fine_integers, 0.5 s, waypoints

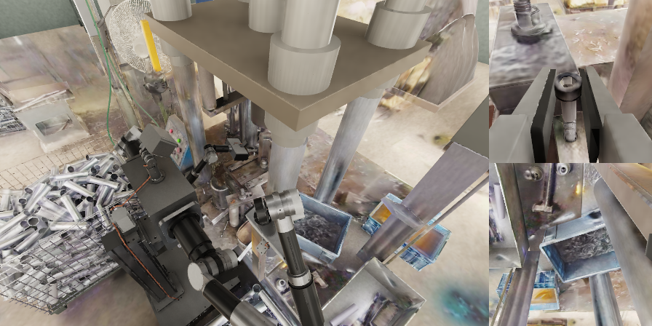R 179 -488 547, 29 1 -96, -1 100 1, 82. L 582 101 270, 90 -22 -37, -24 -97 1, 12. Camera -87 -676 1238, 42 54 -73, 79 -61 0
17925,-48826,54677,-149,28502,155,8188,58224,10114,26963,24727,-2926,16788,1176

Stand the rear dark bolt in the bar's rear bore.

17930,-48804,54690,-152,28503,136,8168,58126,10190,24392,24842,-2972,16671,0
